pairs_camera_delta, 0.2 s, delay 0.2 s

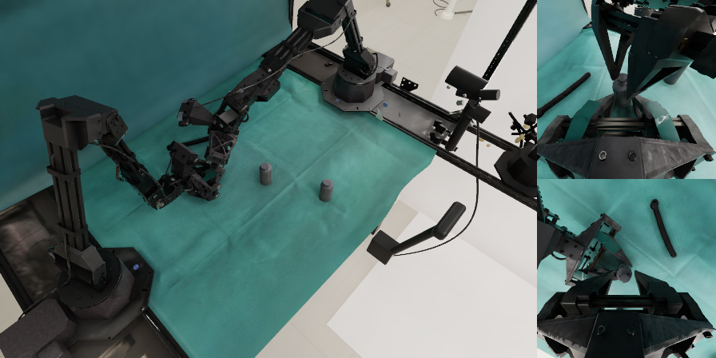R -146 -57 938, -36 53 77, 11 -79 60, 45. L -148 -31 968, 61 -36 71, 76 52 -39, 33. Camera 775, 0 -60 -80

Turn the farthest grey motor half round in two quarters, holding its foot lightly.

R: position x=+0 y=-1 z=+0 rotation rx=+0.2 ry=+0.1 rz=-0.1 grip=-8 | L: position x=-1 y=+4 z=+1 rotation rx=-0.5 ry=+0.0 rz=+0.1 grip=-2
